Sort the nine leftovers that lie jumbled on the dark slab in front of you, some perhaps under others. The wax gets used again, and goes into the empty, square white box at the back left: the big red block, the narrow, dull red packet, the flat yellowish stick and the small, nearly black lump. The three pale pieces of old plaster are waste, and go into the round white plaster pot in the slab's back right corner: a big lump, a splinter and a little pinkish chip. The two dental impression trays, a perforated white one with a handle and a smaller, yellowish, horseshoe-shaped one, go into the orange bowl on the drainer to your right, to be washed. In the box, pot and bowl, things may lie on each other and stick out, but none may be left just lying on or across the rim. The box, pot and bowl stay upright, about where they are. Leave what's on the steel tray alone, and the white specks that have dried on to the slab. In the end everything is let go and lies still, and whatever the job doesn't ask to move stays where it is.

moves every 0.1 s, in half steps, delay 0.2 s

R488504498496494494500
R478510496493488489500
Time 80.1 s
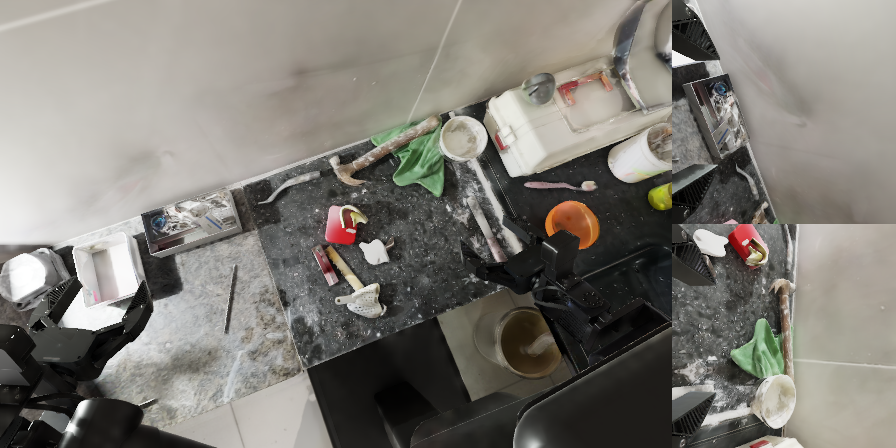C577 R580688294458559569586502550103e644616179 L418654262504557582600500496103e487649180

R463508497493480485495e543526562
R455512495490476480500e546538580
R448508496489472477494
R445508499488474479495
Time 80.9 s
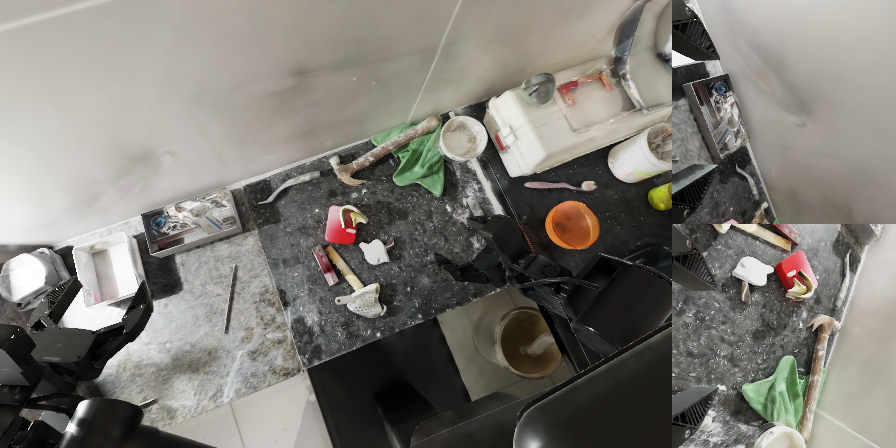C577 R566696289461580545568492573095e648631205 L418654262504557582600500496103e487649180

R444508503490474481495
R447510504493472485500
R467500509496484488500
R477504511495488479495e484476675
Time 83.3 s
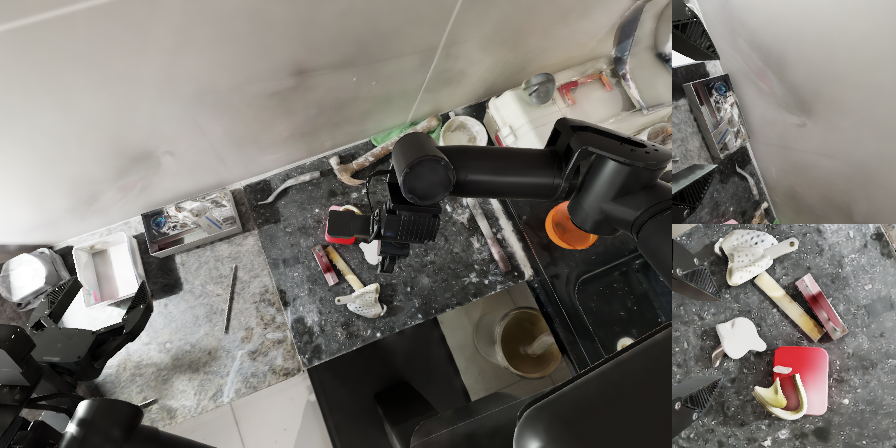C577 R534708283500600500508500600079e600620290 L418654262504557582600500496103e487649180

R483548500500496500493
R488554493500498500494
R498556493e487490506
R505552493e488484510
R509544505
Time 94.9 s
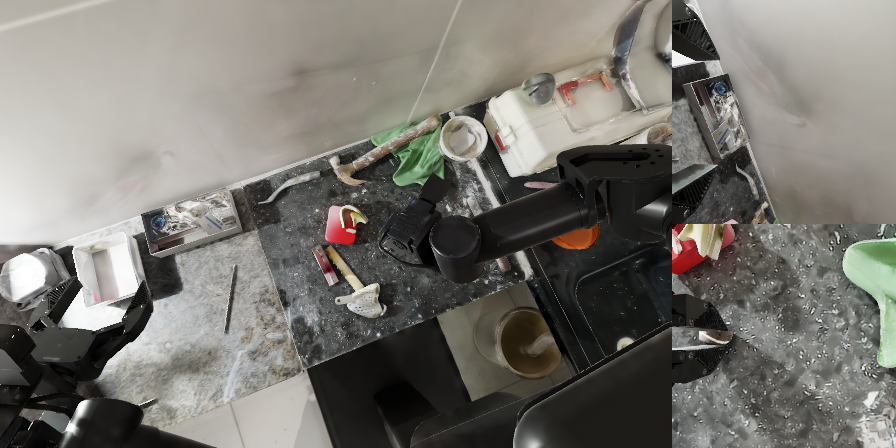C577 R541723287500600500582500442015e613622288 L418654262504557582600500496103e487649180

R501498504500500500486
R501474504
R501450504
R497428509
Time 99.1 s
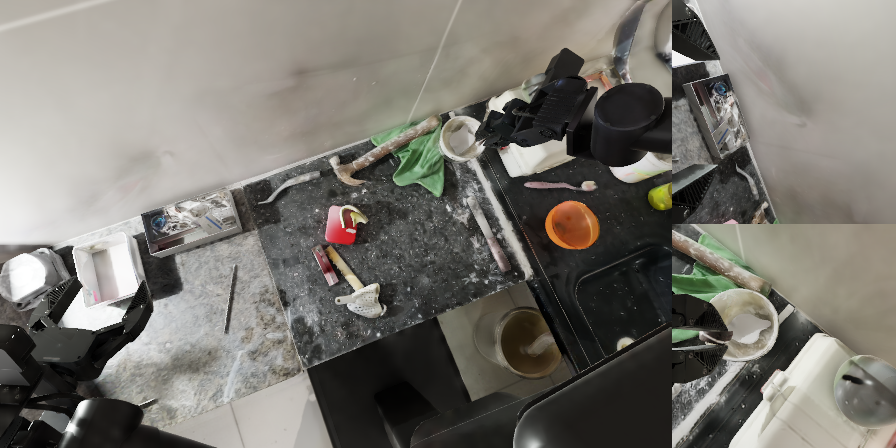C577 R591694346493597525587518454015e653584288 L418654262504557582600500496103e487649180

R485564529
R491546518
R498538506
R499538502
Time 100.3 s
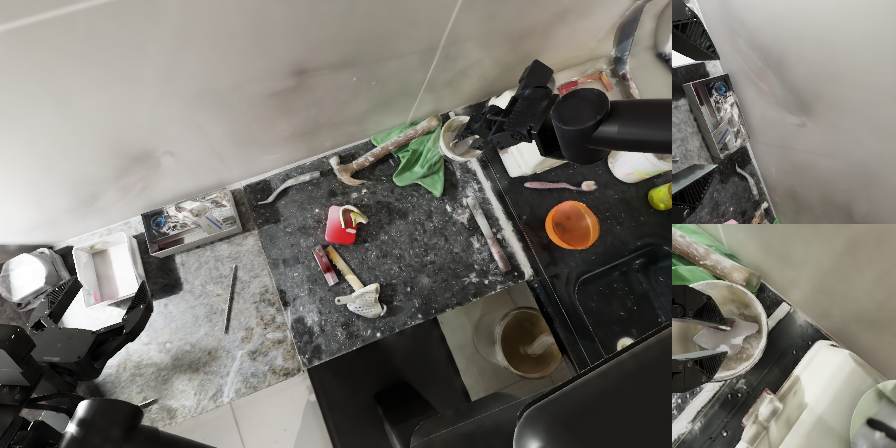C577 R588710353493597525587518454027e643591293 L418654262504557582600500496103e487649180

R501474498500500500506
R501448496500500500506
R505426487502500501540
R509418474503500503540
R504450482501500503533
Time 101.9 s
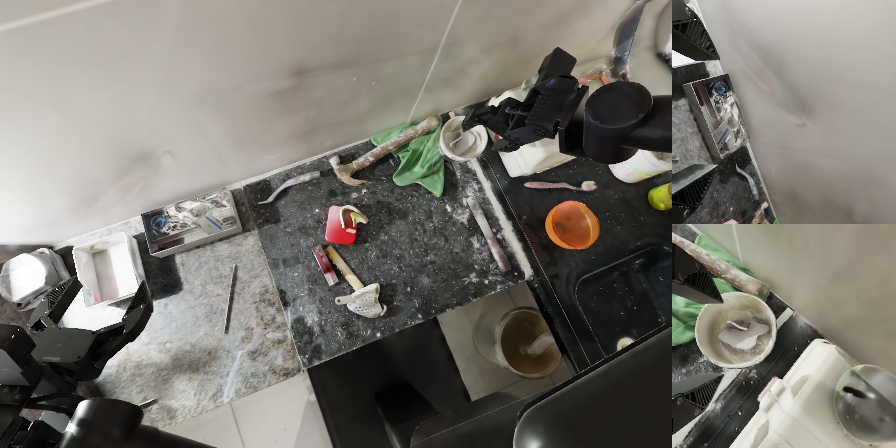C577 R588696348493597524588517456075e650586290 L418654262504557582600500496103e487649180

R340526424485450488500e394540547
R326524399483446489500e378548539
R323520383484444490500e369552527
R331514373486444491500e368552512
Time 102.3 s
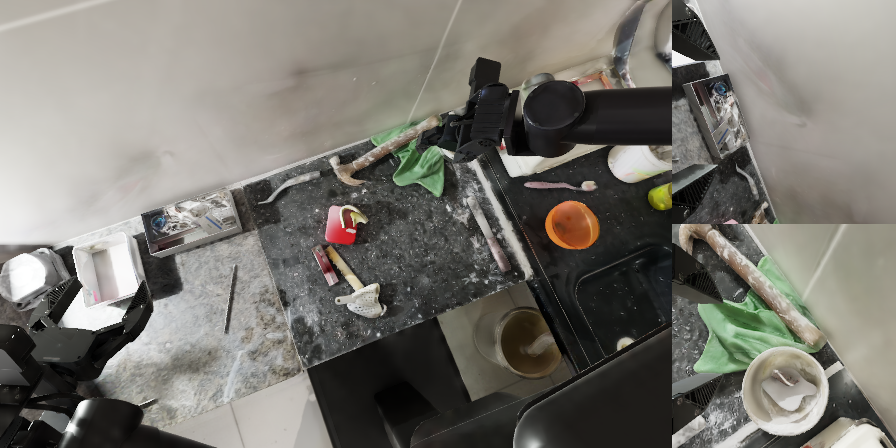C577 R561699335495599513599507484075e633592298 L418654262504557582600500496103e487649180

R347506371488450493500e377548500
R374500383491458497500e395540490
R407496405492468497500e420532486
R445498440496480499500e451520489
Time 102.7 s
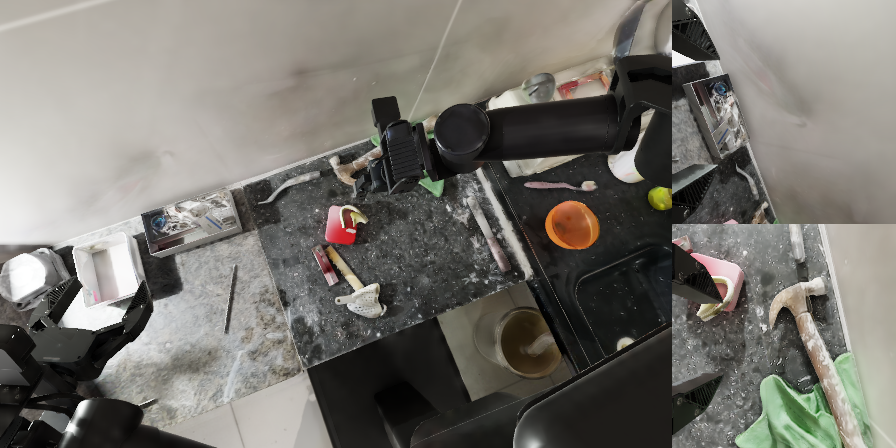C577 R529701310499600503598500522075e609601301 L418654262504557582600500496103e487649180

R477500477498492499500e481508495
R496502494
hold
R500502494
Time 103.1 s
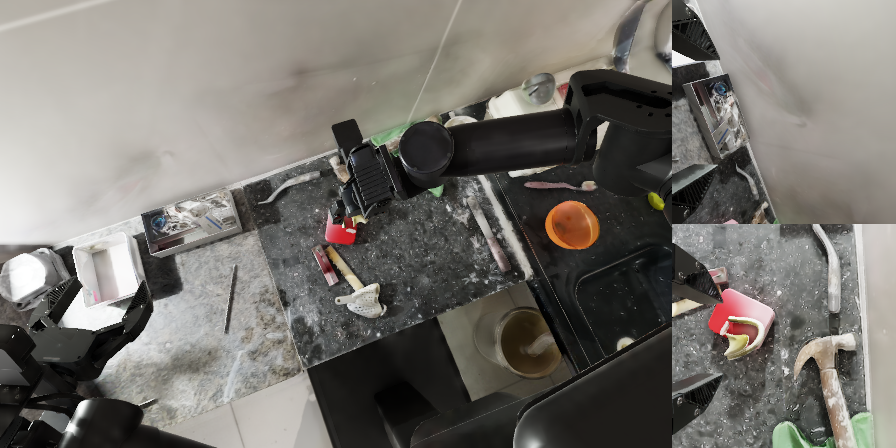C577 R519700301500600500594500534075e599604299 L418654262504557582600500496103e487649180

R499502496
R499502496
hold
hold
hold
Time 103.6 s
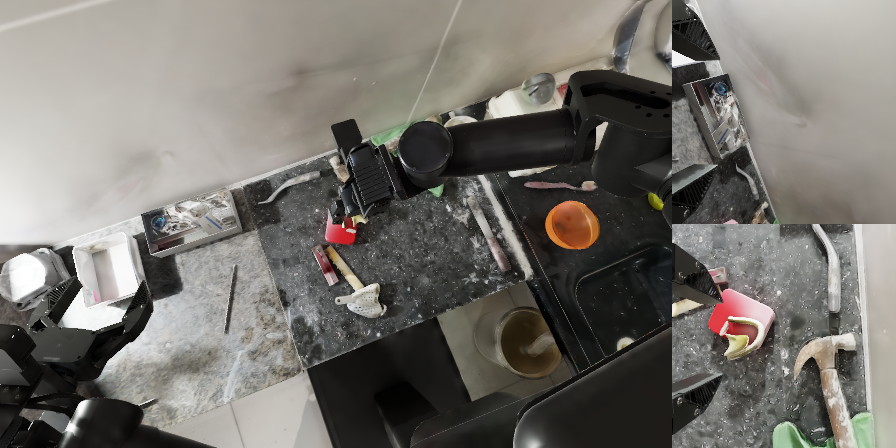C577 R519701300500600500594500533075e598605299 L418654262504557582600500496103e487649180

hold
R497520508
R495542515500498500500
R496562518500496500500
R496568516
R503544510501498498500
R505532504
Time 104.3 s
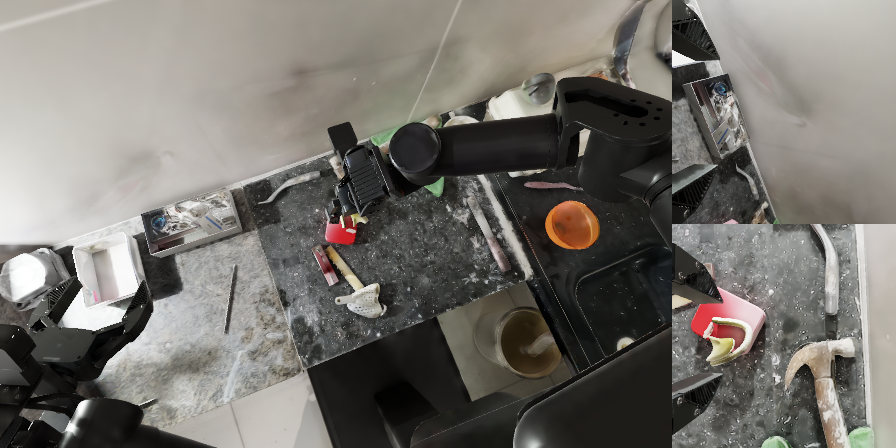C577 R517709303499600500594501535075e594607297 L418654262504557582600500496103e487649180

R501534503
R503528499
R503514499
R502506501500500500460
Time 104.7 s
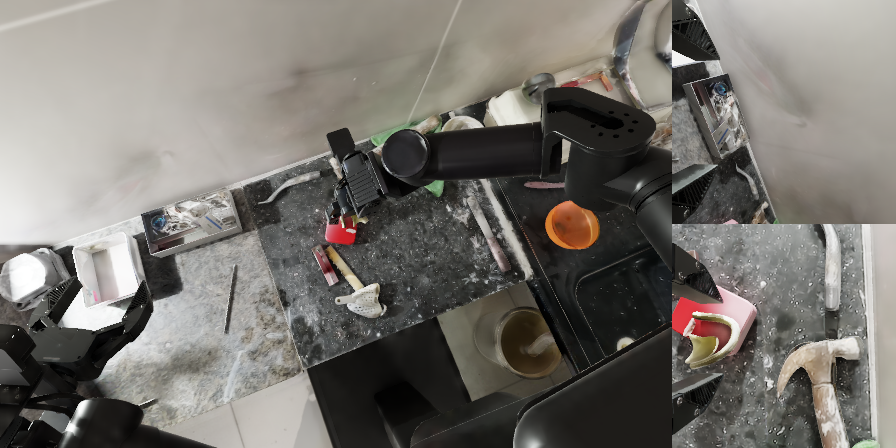C577 R517716304500600500593500536075e591609295 L418654262504557582600500496103e487649180

R502504501500500500460
R504502501500498500460
R504502501501498498460
R504502501501500498460
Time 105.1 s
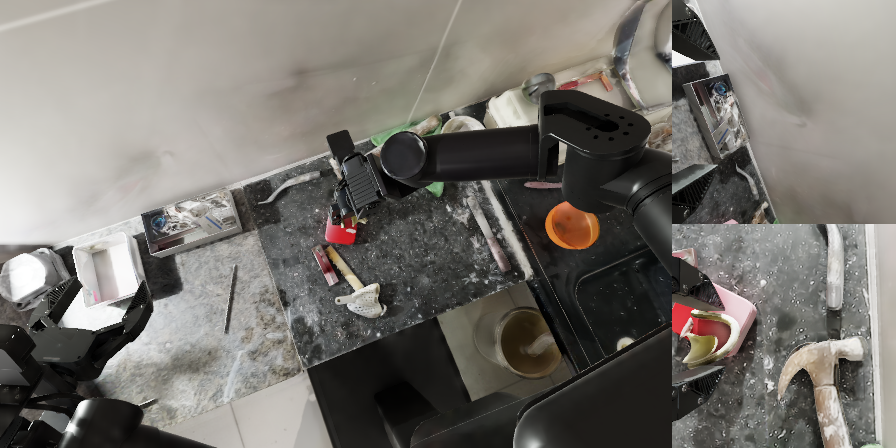C577 R517717304500600499593501536060e590610295 L418654262504557582600500496103e487649180

R503502503500500500460
R503488503
R504474501
R497456501
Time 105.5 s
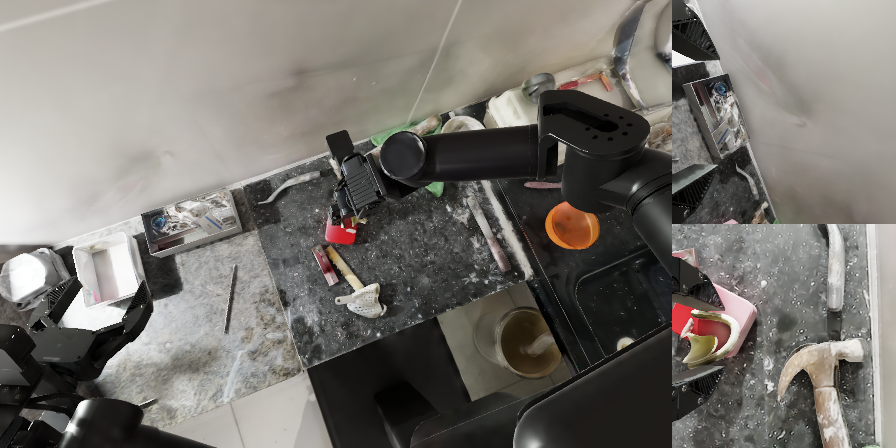C577 R517717303500600499593500536060e590610295 L418654262504557582600500496103e487649180

R492446504
R494464506e513496505
R494484506e507504498
R496496499
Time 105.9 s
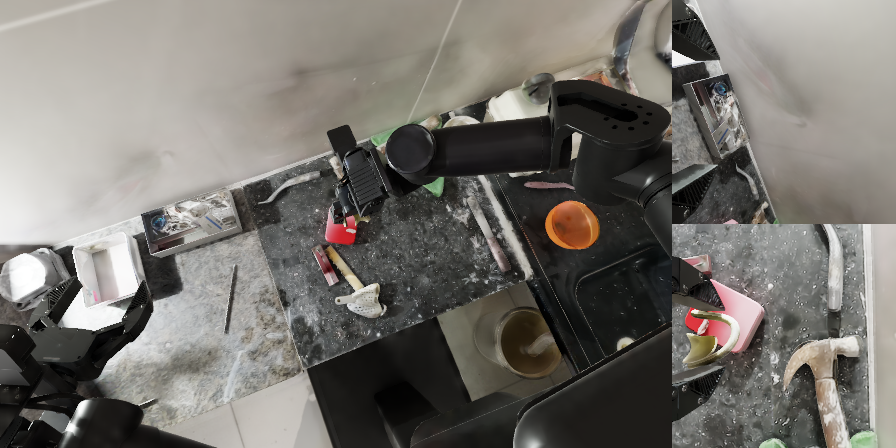C577 R518710304500600500593500536060e593607297 L418654262504557582600500496103e487649180

hold
hold
hold
hold
hold
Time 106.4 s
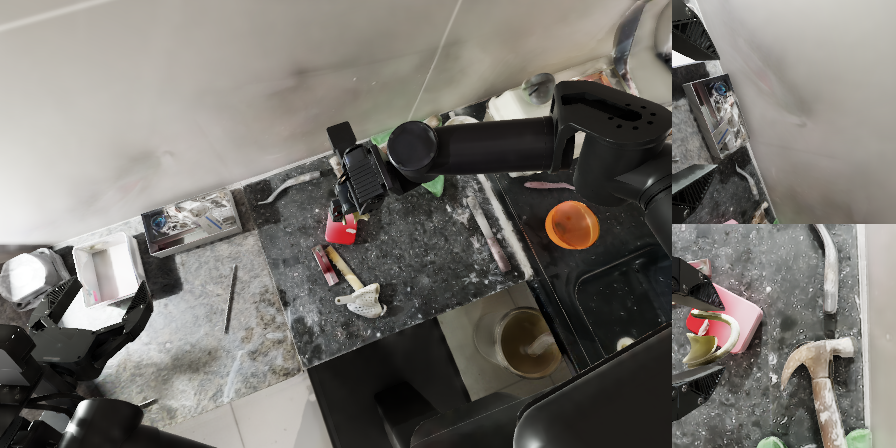C577 R517709304500600499593500536060e594608296 L418654262504557582600500496103e487649180

hold
R504502495e507506498
R515508482494504504490e527518495
R530512464485508507490e555532490
R548516460480512510490e580544480
R565514460481514512490e603550469
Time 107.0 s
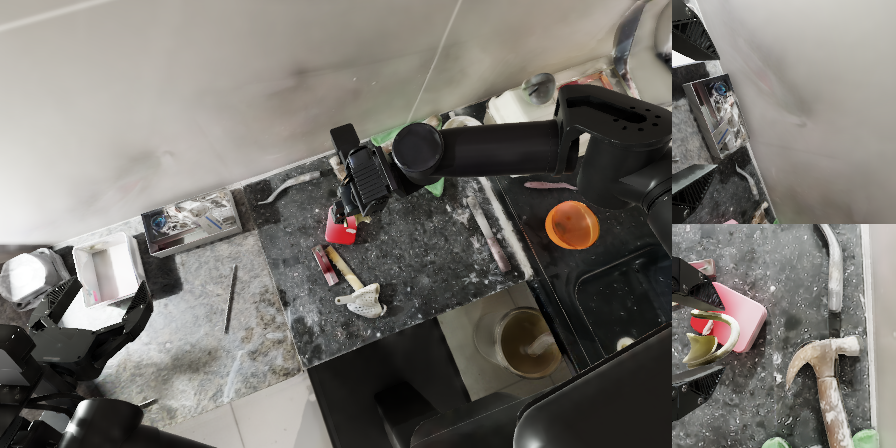C577 R519709302498600497594503535060e599610295 L418654262504557582600500496103e487649180

R590512469483518513490e622548457
R614508479486520510490e634538446
R635502496494520504490e639522437
R652496508502518501490e640502431
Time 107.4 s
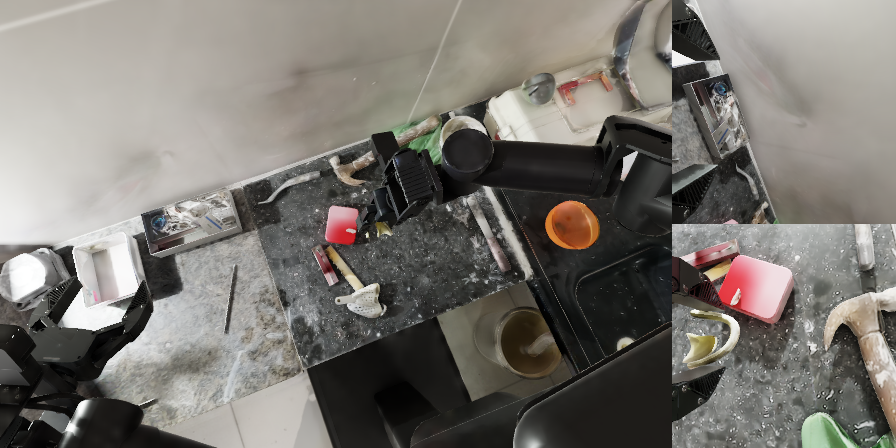C577 R535712296489598486596514524060e619618289 L418654262504557582600500496103e487649180

R667488515506514496490e634482429
R672480517512510490490e622464433
R661470520516504486490e604450442
R642466513514498484490e583446453
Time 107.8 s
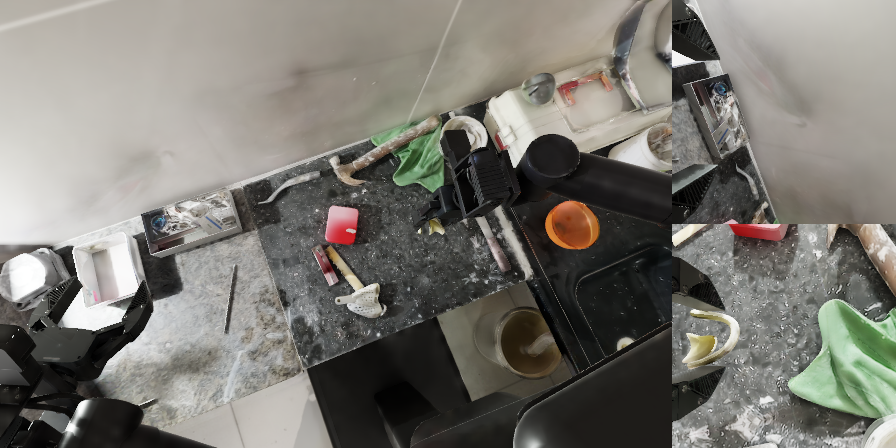C577 R567710299489599490598512514060e646618276 L418654262504557582600500496103e487649180

R616466514514496484490e562448465
R584470509511494487490e542456477
R548480502507496492490e524472487
R518492498e510488495
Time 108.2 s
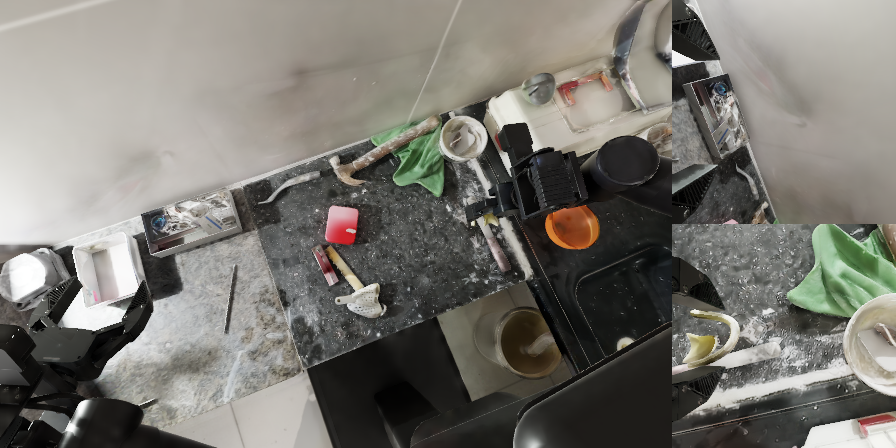C577 R594703303500600501599500516060e662608267 L418654262504557582600500496103e487649180

hold
hold
hold
hold
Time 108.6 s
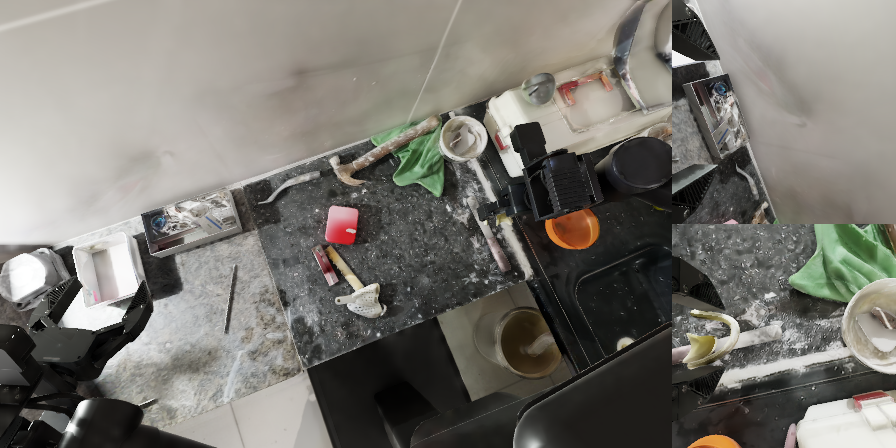C577 R598701303502600504598497517060e665605266 L418654262504557582600500496103e487649180

R499502502e500502500
R505506504499500502490e502502494
R510510508501502504490e505504487
R517514511502504507490e509506480
R528518510500504506490e511506474
R543522509500504506490e513506469
R554524509500506506490e515504463
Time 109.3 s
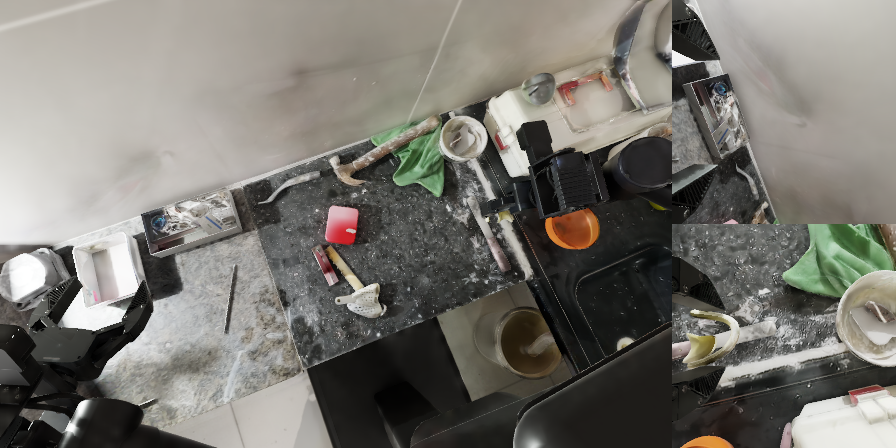C577 R601703305499600505599501516060e666605263 L418654262504557582600500496103e487649180

R570526502499508504490e518500462
R582526497497508501490e519496460
R594524491496508499490e519494458
R602520488496510499490e520490456
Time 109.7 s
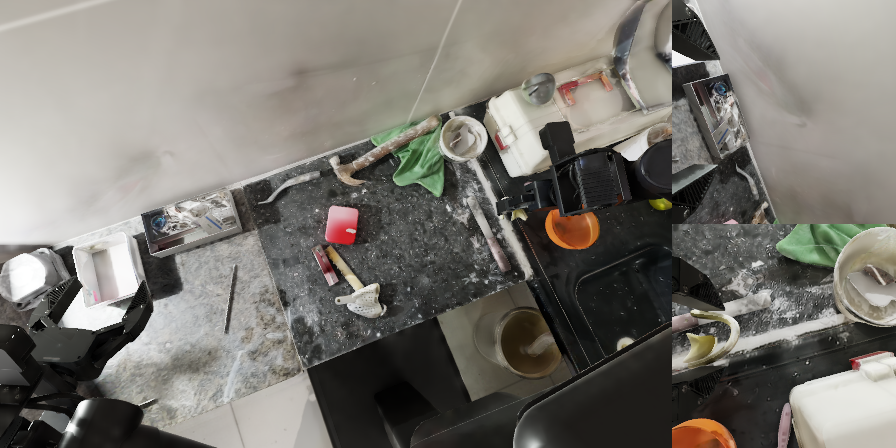C577 R612708308495600506599505513060e670606256 L418654262504557582600500496103e487649180

R607514481494510498490e519486458
R609510475495508496490e518482462
R605506474496508494490e517480466
R596502471494508494490e515482471
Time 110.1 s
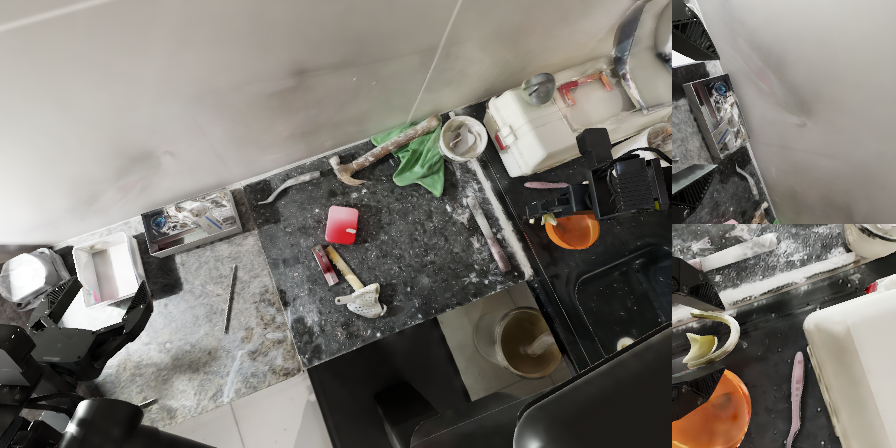C577 R632711306496600504600504508060e673603249 L418654262504557582600500496103e487649180

R580500473493506495490e511484476
R560498481495506496490e508488484
R536498488e504492489
R515500493e503498492
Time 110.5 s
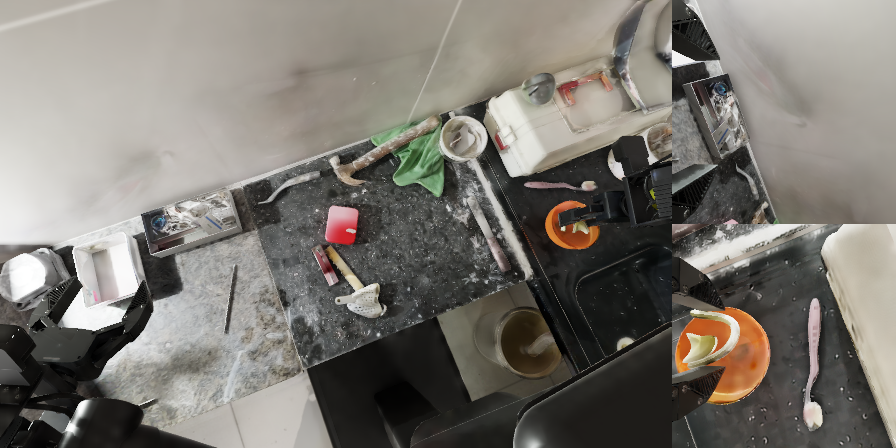C577 R650711302499600501600501503060e676600244 L418654262504557582600500496103e487649180

R504502495
hold
hold
hold
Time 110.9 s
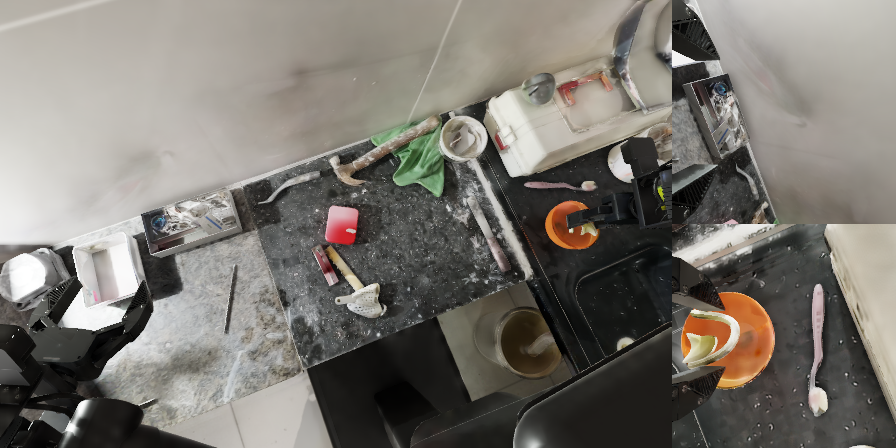C577 R653710301500600500600500502060e676599243 L418654262504557582600500496103e487649180

R501516498
R500530500
R499538502
R499538504
R499534504
R498530506
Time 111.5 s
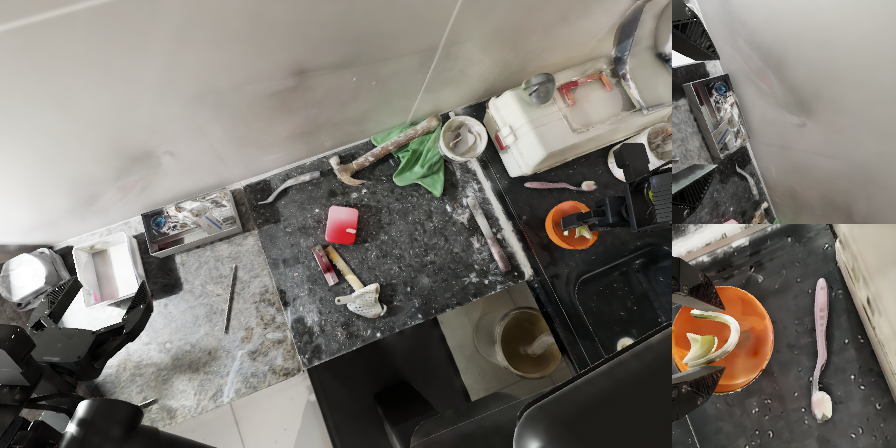C577 R653717300500600500600500502060e675601244 L418654262504557582600500496103e487649180

R499516504502500501514
R497504503502500501508
R497500501500500500506
hold
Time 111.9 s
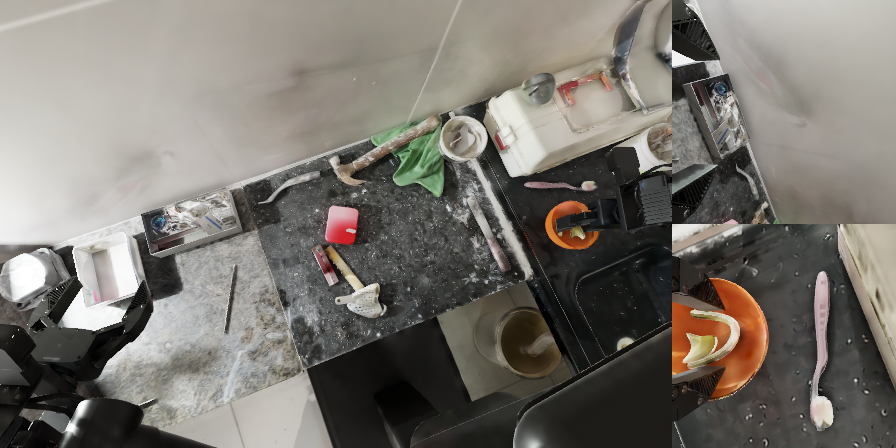C577 R654721301500600500600500502064e674603245 L418654262504557582600500496103e487649180

hold
hold
hold
R501480498
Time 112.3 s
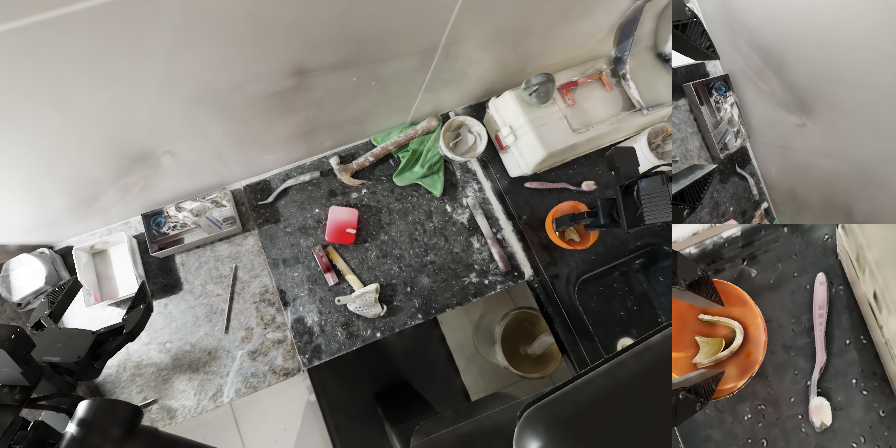C577 R653721301500600500600500502068e674603245 L418654262504557582600500496103e487649180

R500462500
R505440498500500500492
R507426492500500500492
R516428480501498498469
R515438469501500498473
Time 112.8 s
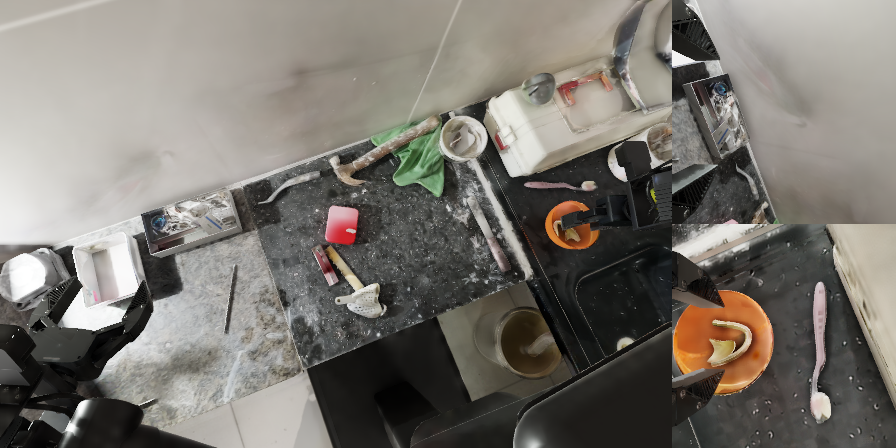C577 R653712300499600500600501502064e676599243 L418654262504557582600500496103e487649180

R510466478500500500481
R504490495502500501493
hold
hold
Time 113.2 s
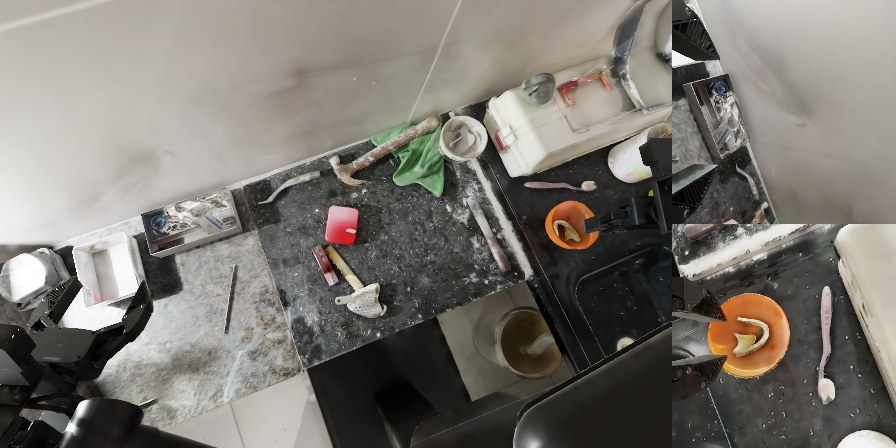C577 R655702296500600500600500502036e678597236 L418654262504557582600500496103e487649180

hold
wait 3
R495500502e499500504
R481506506500498500500e497506509
R461512509502494501500e494512517
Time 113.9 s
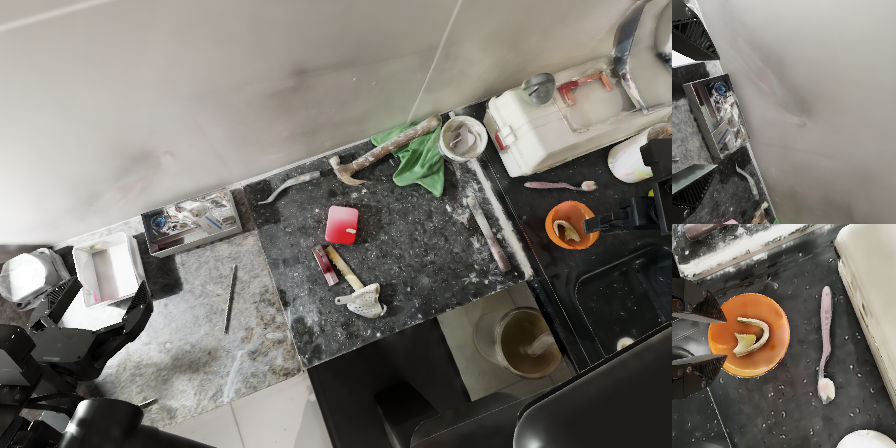C577 R655702296500600500600500502035e678597236 L418654262504557582600500496103e487649180

R439514516504490501500e492516523
R424514517504488501500e489520530
R412512519504488501500e487522536
R407510517504486499500e485522541
